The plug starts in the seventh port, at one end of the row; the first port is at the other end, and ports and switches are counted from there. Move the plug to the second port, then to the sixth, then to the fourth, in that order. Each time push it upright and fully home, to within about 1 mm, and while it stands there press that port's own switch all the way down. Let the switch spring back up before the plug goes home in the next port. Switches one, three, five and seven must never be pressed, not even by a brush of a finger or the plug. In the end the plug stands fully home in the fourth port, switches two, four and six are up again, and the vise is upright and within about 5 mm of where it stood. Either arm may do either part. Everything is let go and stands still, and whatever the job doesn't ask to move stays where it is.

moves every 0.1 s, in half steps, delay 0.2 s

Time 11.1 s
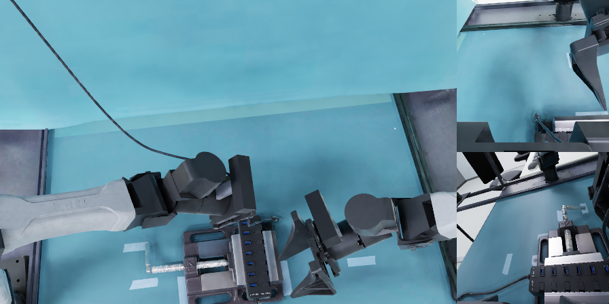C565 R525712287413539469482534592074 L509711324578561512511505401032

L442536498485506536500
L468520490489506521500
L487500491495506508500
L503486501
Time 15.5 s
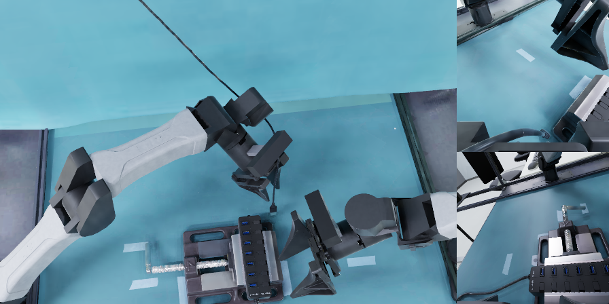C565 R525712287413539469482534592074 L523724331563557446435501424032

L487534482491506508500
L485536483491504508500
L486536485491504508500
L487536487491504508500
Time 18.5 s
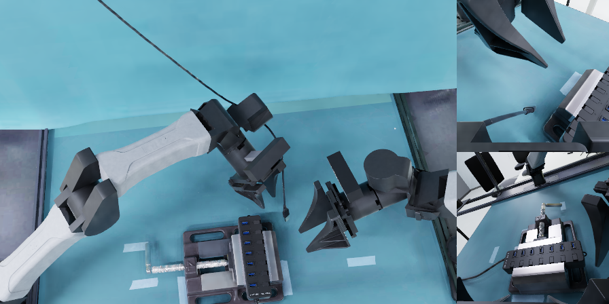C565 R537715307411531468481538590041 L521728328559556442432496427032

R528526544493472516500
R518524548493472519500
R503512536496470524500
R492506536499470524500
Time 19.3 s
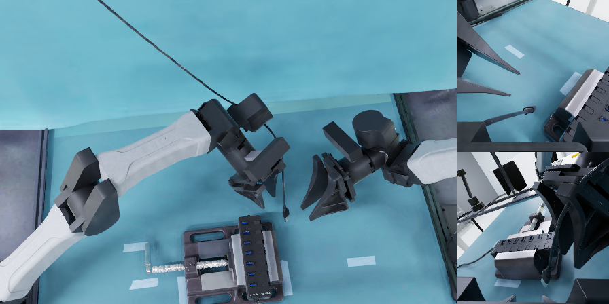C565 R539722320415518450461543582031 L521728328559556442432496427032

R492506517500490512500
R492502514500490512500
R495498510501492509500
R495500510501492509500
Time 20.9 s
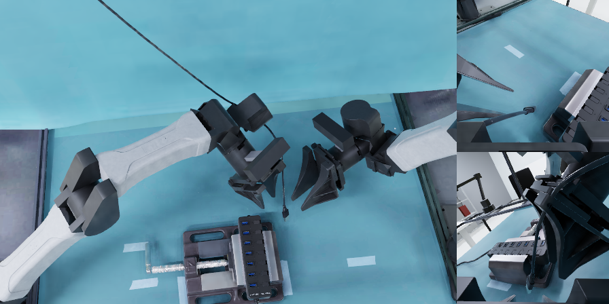C565 R535724326418511444452540578031 L521728328559556442432496427032

hold
hold
hold
hold
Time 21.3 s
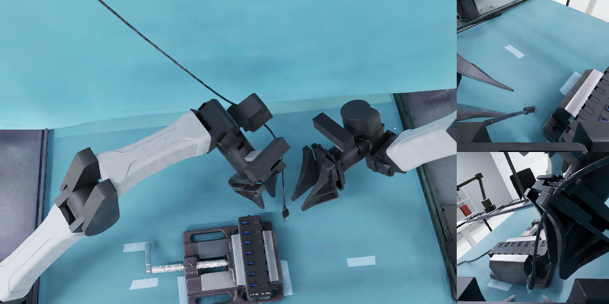C565 R535724326418510443451540578031 L521728328559556442432496427032

R489502493500496500495
R479504485501492502495
R480502487501492502500
R474496485501490502500
R475494487502490503500
R474494485501490502500
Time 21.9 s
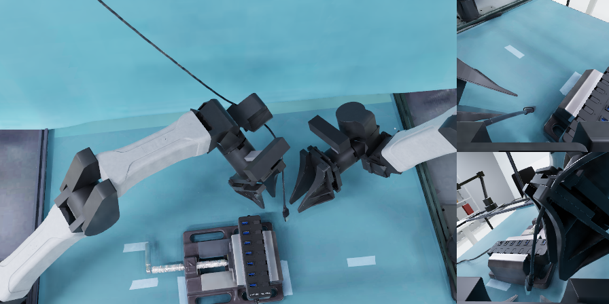C565 R534726324420510441449540576026 L521728328559556442432496427032

R484498486500492500500
R486498485500494500500
R484498486500494500500
R483500485499492498500
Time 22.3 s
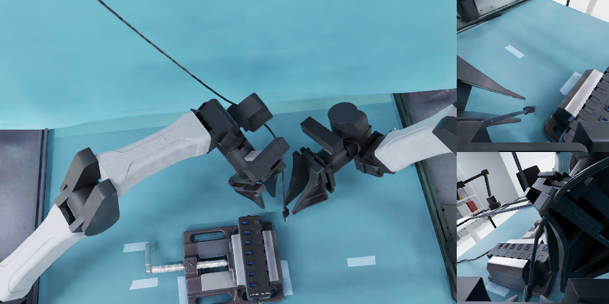C565 R531725323422510439446538575026 L521728328559556442432496427032

R483498487500494500500
R484498489500494500500
R491500489
R493500493
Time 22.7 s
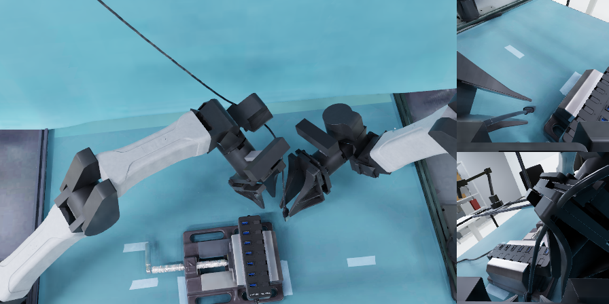C565 R529725322423510437444537574026 L521728328559556442432496427032

R494498494
R494498494
R496498493
R496498493
R497498495
hold
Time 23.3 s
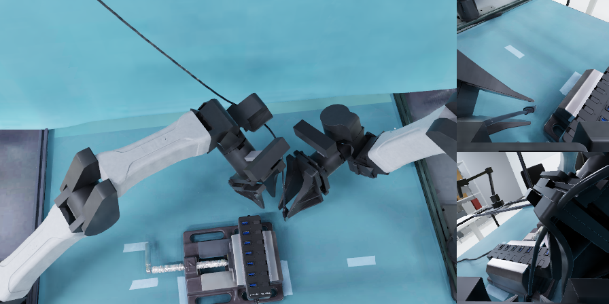C565 R528725322424510436443537573026 L521728328559556442432496427032

hold
hold
hold
hold
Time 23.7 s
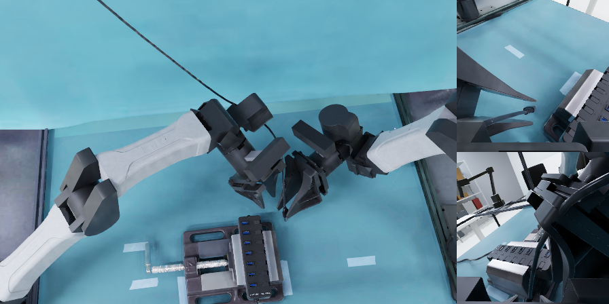C565 R528725321424510435443538573026 L521728328559556442432496427032

hold
hold
R500500500500500500474
R500500500500500500474
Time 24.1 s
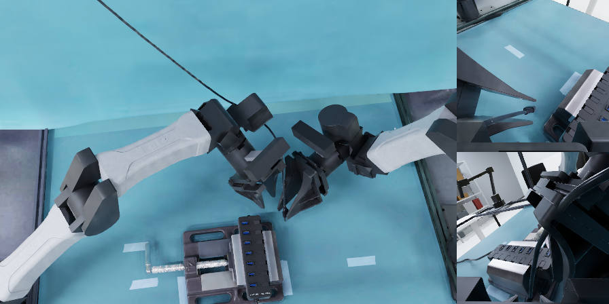C565 R528725321424510435443538573026 L521728328559556442432496427032

R500500500500500500487
R500500500500500500495
R500500500500500500495
R500500500500500500495
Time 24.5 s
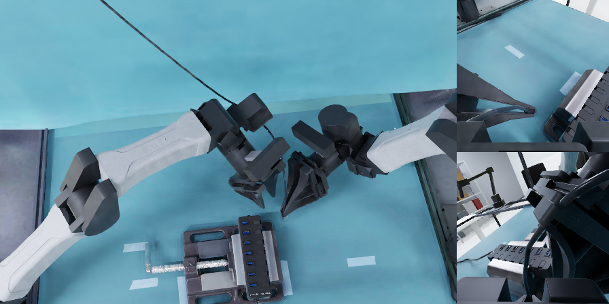C565 R528725321424510435443538573006 L521728328559556442432496427032

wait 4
R502492499503504501495 L490486504501488502500
R503482498506506501495 L481470507501476502500
R504472495510514501495 L468452506502464503500
R506460494515520502495 L474422514508454497500
R503456493520526502495 L477406517514448492500
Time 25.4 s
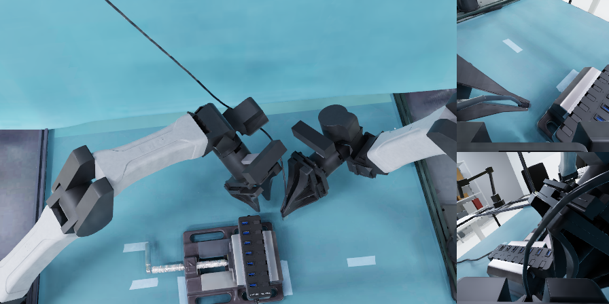C565 R528724321424511436444538574006 L516729326559558444438489422032

R500458493524532501495 L476406515514444492500
R497466492525538499495 L469420503511442495500
R496474493527540497495 L467434492510442496500
R495488503520534497495 L479458492506456499500
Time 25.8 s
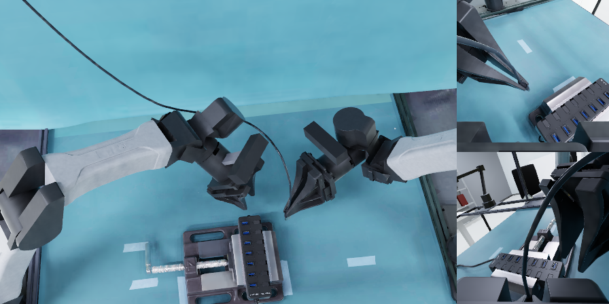C565 R528716317417515446451527583006 L509716326571561464459494409032

R495494508517532497495 L482466486503462498500
R496502509516532495495 L484474486503466498500
R500500504516530495495 L471480480501468502500
R500498504512522497495 L479480485502476499500
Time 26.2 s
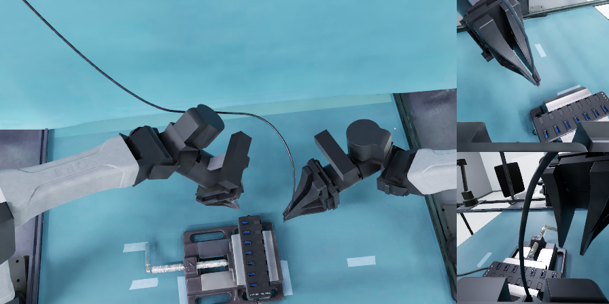C565 R527713315411520458462519591006 L504711323576563481478497403032

R501498509511522498495 L485478488502480496500
R502504511510520496495 L485484488502482496500
R503504505510518496495 L482490486502484499500
R505502504509516499495 L484490482500488500500
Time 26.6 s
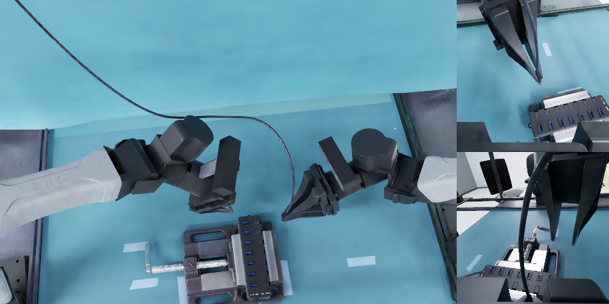C565 R526711314409523466469514594006 L501708321577563490488498401032

R506502506509516499495 L486488485501488497500
R507504507506514499495 L488490489501492497500
R504502507507512500495 L487492487499492498500
R504500507507512500495 L486492485499492498500
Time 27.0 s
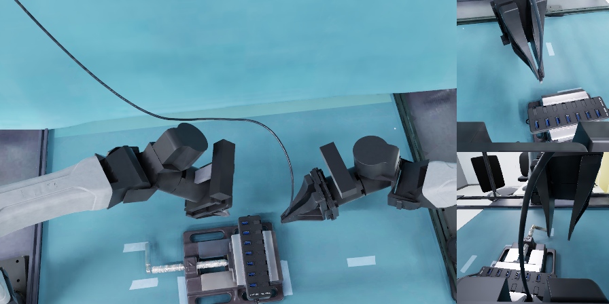C565 R525711313407524471473511596006 L499707319577564494494498400032

R505500504507512500495 L488494484499492498500
R508500505504510500495 L489494486
R509504506504508500495 L495494492
R510506508503506498495 L494498494
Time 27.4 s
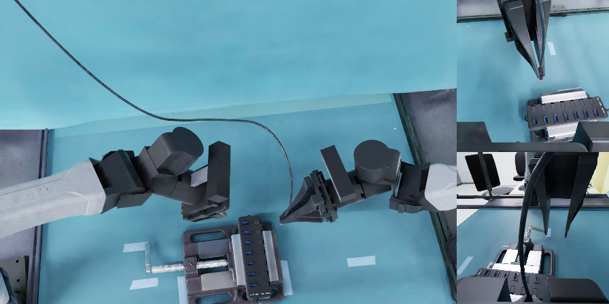C565 R525710313406524474476508597006 L498706318577564496497498400032

R509506506502506499495 L496498493
R510506505 L495498492
R508502505 L496498493
R505500504 L499496494
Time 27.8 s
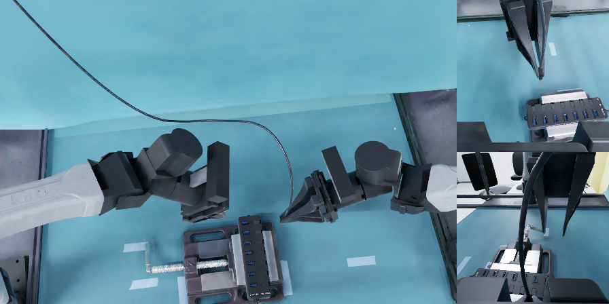C565 R525711313406525476478508597006 L498706318577564497498498400032

R499496503
hold
hold
hold
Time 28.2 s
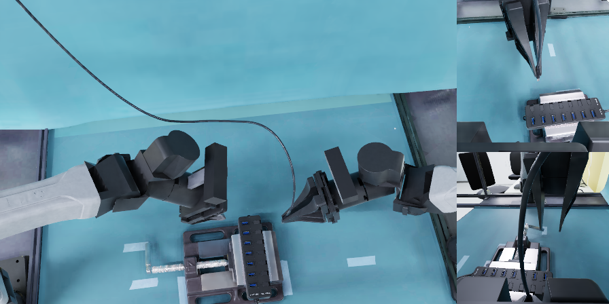C565 R526711314406525478479507597006 L498705317578563497498498400032

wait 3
R474496485503502501495 L487506482500498500508
R449496468503506501494 L474510467502496499508
R448494469503506501495 L475508468500496500505
R438490468502510503495 L477504463501494497500
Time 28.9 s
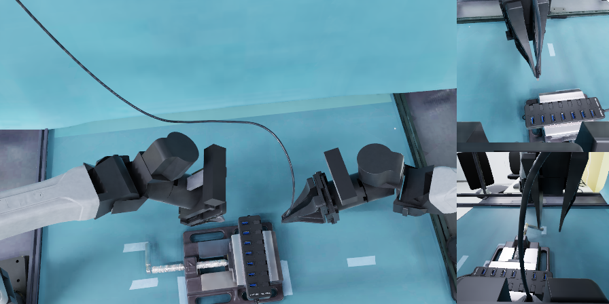C565 R525712311406527477478507597006 L495707315577564498498498400041

R433484469504516507495 L478504462502490496500
R439482477503516508495 L479508466502492496500
R446488466503516508495 L484512456501490497500
R451492467503520508494 L489514455501488494500
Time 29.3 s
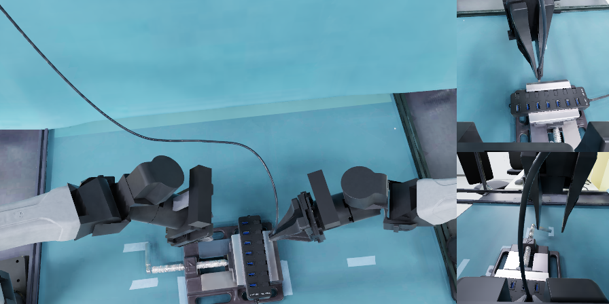C565 R517713302407528479479504598006 L490709306577564498499498400041

R458492479501520506494 L490512466502488496500
R464494476500516507494 L495512465501488497500
R468492487500514507494 L501508476501488494500
R468494487500512507494 L500510474501488494500
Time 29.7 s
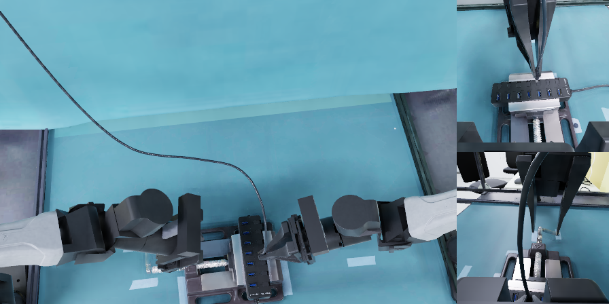C565 R514715296406529484483501599006 L487711297578563500501499400041

R474492488497508507494 L500508481501490497500
R475490487497506507495 L503504486501492497500
R478490490497506507495 L506502491501492497500
R479492489497504507494 L505506490501492497500
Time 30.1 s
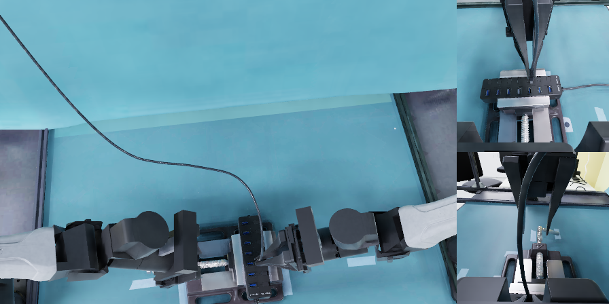C565 R512717294405529488488500599006 L487713293578562503505499400041

R481494488496502505494 L504508488501494497500
R481494488496502505495 L503508489501494497500
R482492490496502505494 L502504496
R484494489496502505494 L504502495
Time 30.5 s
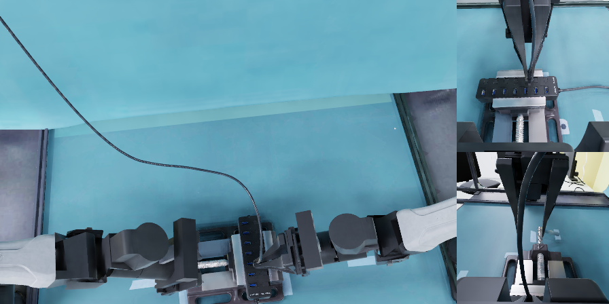C565 R512717293405528489489499599006 L487714290579562505507499400041

R485496491496502505494 L505502492
R483496492 L505504492
R486496492 L502502496
R487496494
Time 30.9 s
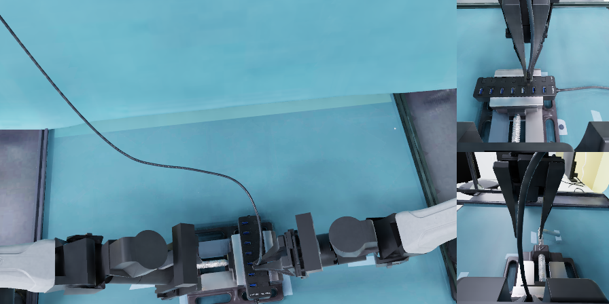C565 R511717293404527490489499599006 L487715288579561506508500400041

R487494494 L502502503
R487494494 L502502503
R487496494
R487494494
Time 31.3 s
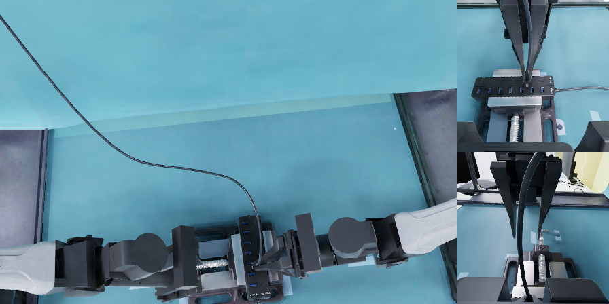C565 R511718292404527490490500599006 L487715288579561507508500400041

R491492496
R493490497
R497494499
hold
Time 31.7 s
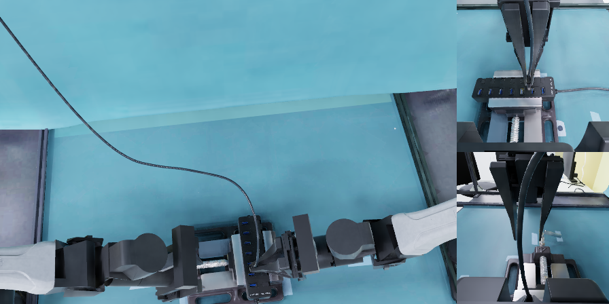C565 R510717292404526490490501599006 L487714288579560507509500400041

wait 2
R500506496502498499494
R500510493501496497494
R500510493
R500512493
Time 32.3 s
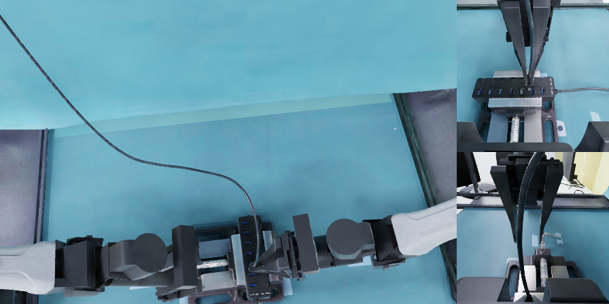C565 R510717291404526490490501599006 L487715288579560507509500400041

R500510493
R500512493501498497494
R500510493
R500508496
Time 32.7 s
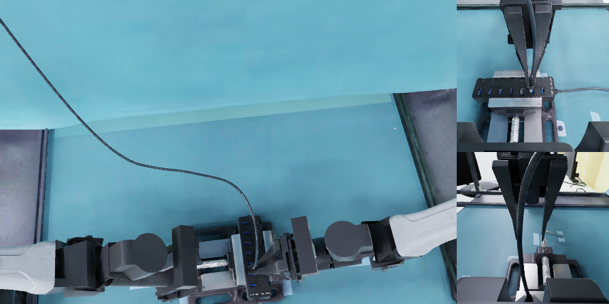C565 R509719291404527489489501599006 L487715288579560507509500400041

R501508497501498497494
R499508498
R499508498
R501508497
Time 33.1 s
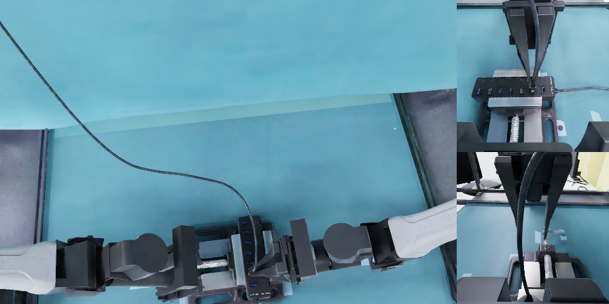C565 R509719290405527489488501599006 L487715288579561507509500400041

R502508499
R502504499
R502504499
R502506499
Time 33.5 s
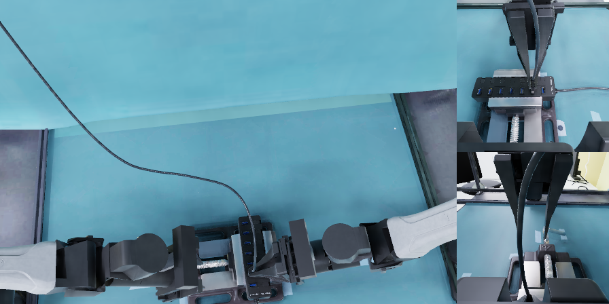C565 R509720290405528489488501599006 L487715288579561507509500400041

R502504499
R502504499
R502504499
R502504499
R503504501
R503504501
R502504499
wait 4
R507522500502500492494
R514540500503500486494
R520548502503500482494
R524556501502500477494
R530566503503500475494
R537576503503500470494
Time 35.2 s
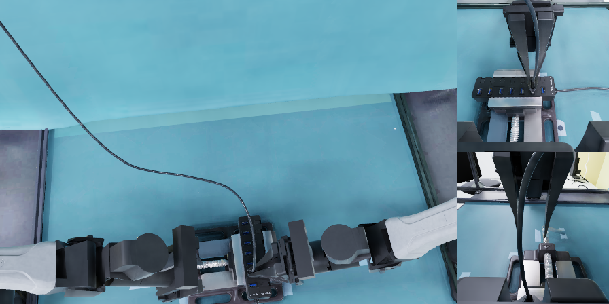C565 R509721290405528489489501599006 L487715288579561507509500400041

R543586504505498466494
R550596504504498462494
R557608504506500456494
R564618505505500452494
R573630507507500446494
R581642508508498441494
R591654509507498436494
R598664509509498431494
R598652509508498434494
R597652508506498435494
R567606505505498455494
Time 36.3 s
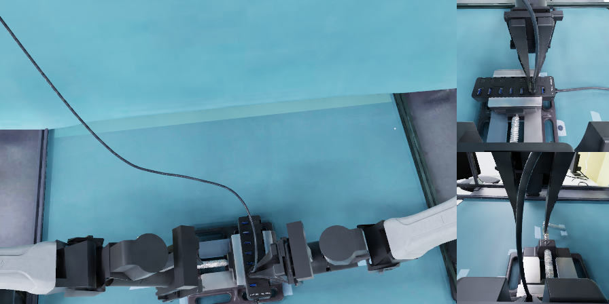C565 R509722290405530489489501599006 L487715288579561507509500400041

R537562503504498472494
R519530500502498485494
R499496498500498500494
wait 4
R502496499500500500494
R502490499499500503494
R502490499499500503517
R502488499499500503517
R504484500500500504523 L513498501499498498505
R506480501499500506505 L525498503500498496505
R518472503500500507511 L540496503500498493511
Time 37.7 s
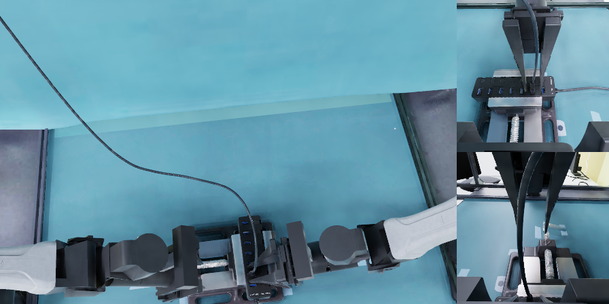C565 R509722290405530489489501599026 L487715288579561507509500400042

R531466504498500508508 L554484507501500487507
R543466504492498503517 L566472508503500482511
R545470505484496493512 L576462509503500479506
R548478501478494483523 L580462507502500477505
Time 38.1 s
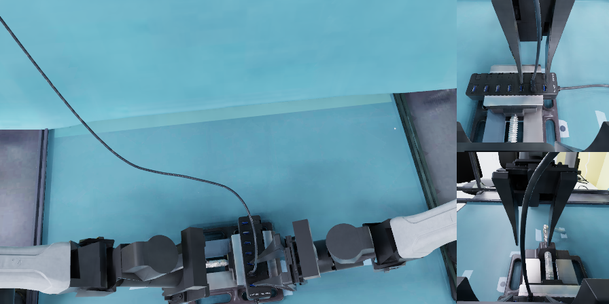C565 R512718290404527488488501599042 L491720289578563507509499400054

R552488500471494476514 L578466508503500479500
R553504495468492468517 L571472505502500480500
R551512487467490466506 L567474505502500480500
R542512481468490468506 L559472503503500482500
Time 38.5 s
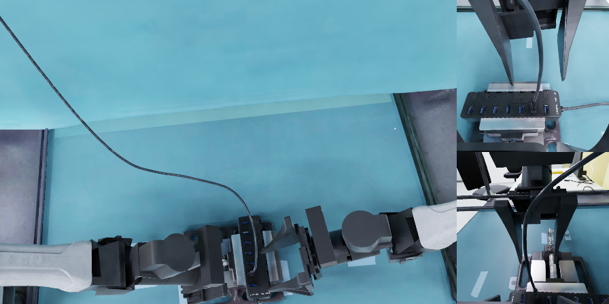C565 R518712290406529481484513598068 L500720290581558507509499400059

R534506479470492474500 L556470503503500482500
R524498482474494481500 L547468504502500485500
R516494488480496487500 L540468501502500485500
R508490495486500492500 L532468499501500487500
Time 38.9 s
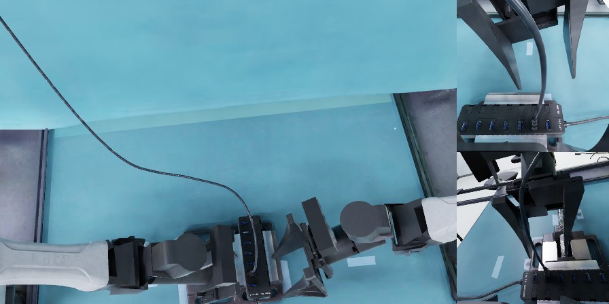C565 R523715287413539471482528594075 L505721291583555507509500400059

R503486498491502496500 L526470500501500490500
R501486502494502499500 L523472500501500490500
R499484506 L522472498501500490500
R497482507 L521474499502500492500
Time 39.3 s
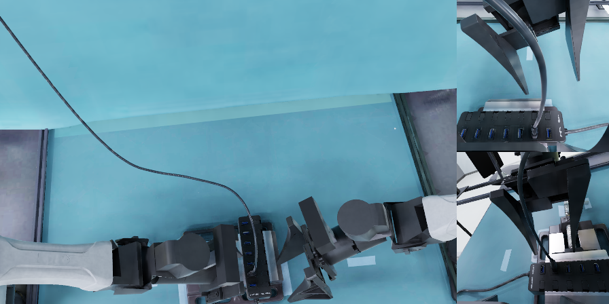C565 R525716285415542468482533593075 L507720291584554508509500400059

R497482507 L519476500500500493500
R497484507 L516478499500500493500
R498490504 L511486498
R499496503 L503494498
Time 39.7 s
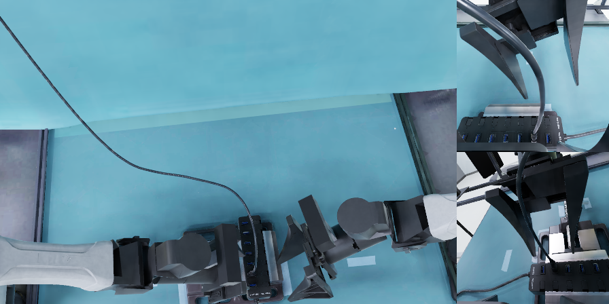C565 R525714286414541468482534592075 L509718291586551508509500400059

hold
hold
hold
hold
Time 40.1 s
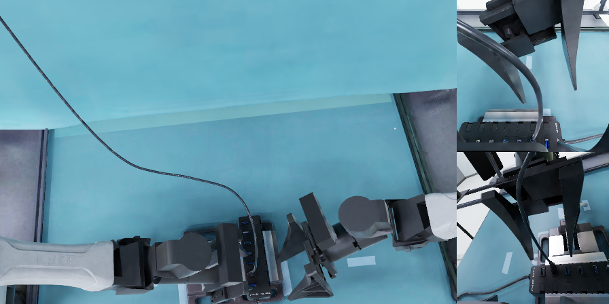C565 R524714286414541469482534592075 L509717291586550508509500400059

R496502498 L508504502501500502463
R492504495 L515508502501500502463
R489506493502498499500 L520514502499500503476
R486508492 L514520500
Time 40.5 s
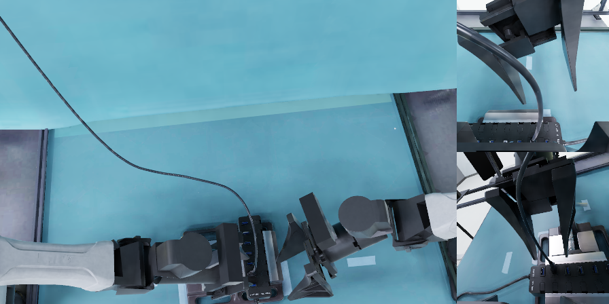C565 R524714286414541469483534592075 L511717291586550508509500400025

R485512491501498497500 L509520499499500506508
R487518491 L506520499
R486520490501498494500 L506518499500500504500
R488516489 L502514499
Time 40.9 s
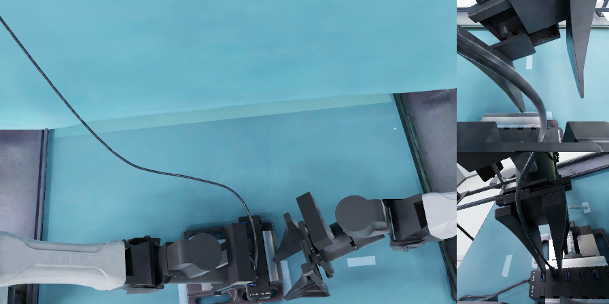C565 R523713286414541469483534592075 L513720291585552508510499400022

R491512489 L500512500
R494514490 L498510501
R496516493 L498510501
R496516493 L498510501
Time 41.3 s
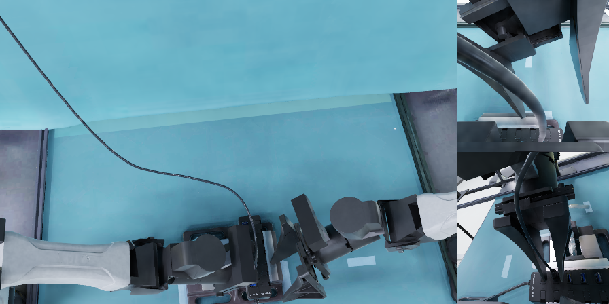C565 R521714285415541468482535592075 L513721291585553508510500400022

R496512493 L498508501
R496512493 L498508501
R495510496 L498506501
R496504500 L497506499
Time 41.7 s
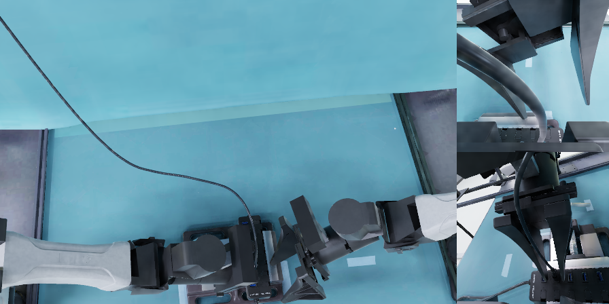C565 R521715284416543468482535592075 L513721291585553508510500400022

R496498500 L497506499
R496494500 L497506499
R496494500 L497504499
R497496499 L497504499
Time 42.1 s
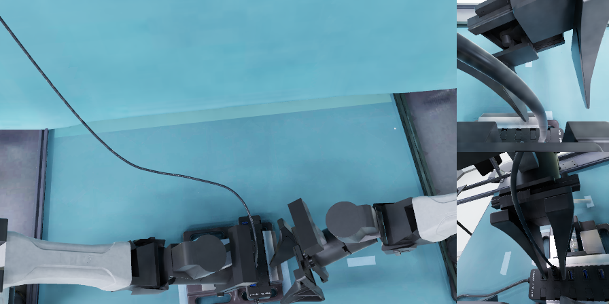C565 R521716284416543468483534592075 L514722291585553508510500400022

L497504499
L497504499
L497504499
L497504499
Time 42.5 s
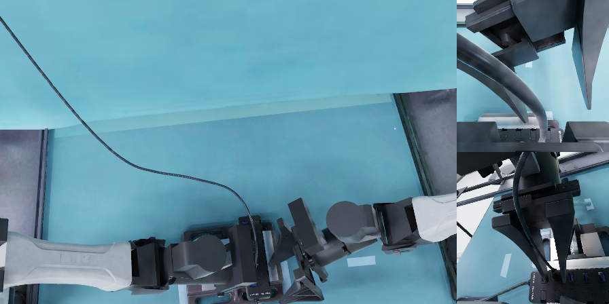C565 R521716284415542468482534592075 L514722291585553508510500400022

R499502498 L497504499499500503478
R497502495499498498500 L497504499499500503478
R494504494 L497504499499500503491
R493506493 L497504499499500503494
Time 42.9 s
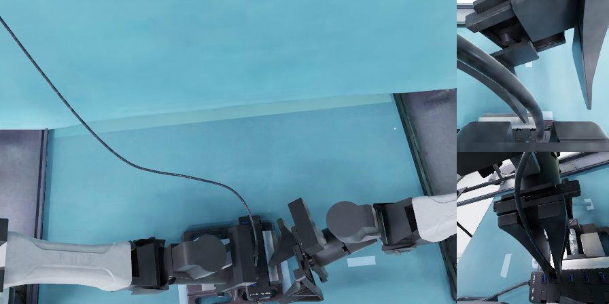C565 R521716284415542468482534592075 L514722291585553508510500400006

R495510492500498496500 L497504499499502503494
R495512492 L497504499499502503494
R495510496 L497504499
R499510498500498496500 L497504499
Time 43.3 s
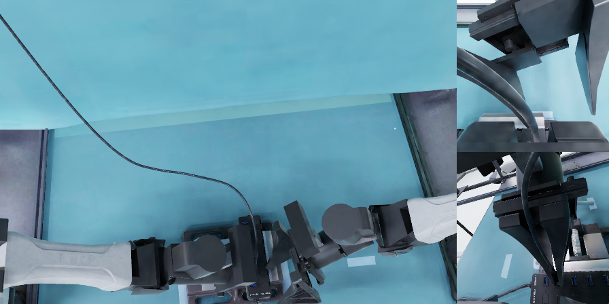C565 R519717283416543467482535592075 L514722291585553508510500400006

R500506500 L497504499
L497504499
R503504501 L497504499
R504506500 L497504499
